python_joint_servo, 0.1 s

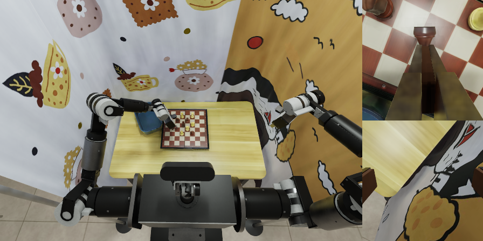R joints 86 89 -73 -104 -8 -57 159, 376 -446 409, 28 -1 -96, 63 -75 20, 74. L joints -44 104 -136 91 30 35 3, 541 96 93, 11 -25 -96, -91 -41 0, 0. Camera -131 2 1222, 53 3 -85, 2 -100 -2
right.servo_j([1.509, 1.558, -1.276, -1.819, -0.147, -0.995, 2.768])
right.gripper.move(0.074)
left.servo_j([-0.765, 1.815, -2.373, 1.585, 0.526, 0.610, 0.050])
left.gripper.move(0.000)

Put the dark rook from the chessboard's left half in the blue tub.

left.servo_j([-0.756, 1.821, -2.368, 1.583, 0.532, 0.602, 0.046])
left.gripper.move(0.040)
